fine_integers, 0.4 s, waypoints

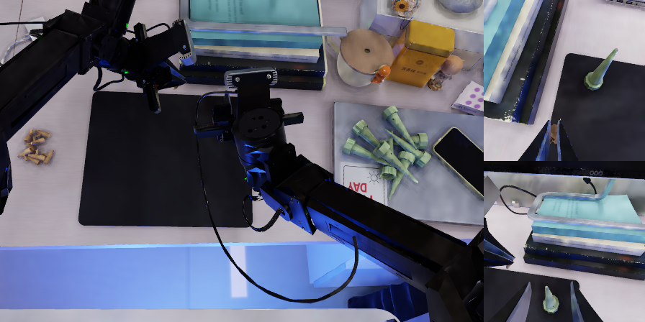R 406 -76 147, 90 15 -40, 17 -98 2, 36. L 473 26 81, 15 -70 -70, -98 -21 0, 7. Camera 1 4 849, 38 -11 -92, -1 -99 11
40573,-7637,14744,-25592,-2379,-16688,3650,47254,2552,8085,19613,-15835,8202,689

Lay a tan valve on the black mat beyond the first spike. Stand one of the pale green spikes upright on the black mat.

40787,-10960,14686,-25989,-568,-14633,3668,46427,-98,6668,19492,-15061,9025,0
